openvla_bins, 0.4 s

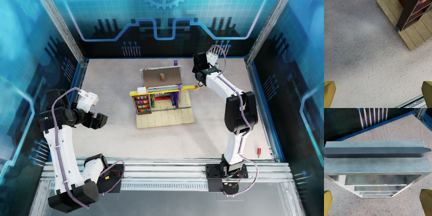R 256 -213 996, 38 -32 87, 88 40 -24, 90. L -295 27 781, 26 -6 96, 90 37 -22, 92. Camera 942, -2 -48 -88

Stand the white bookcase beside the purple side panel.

132 126 137 128 128 128 247 128 128 128 128 128 128 255
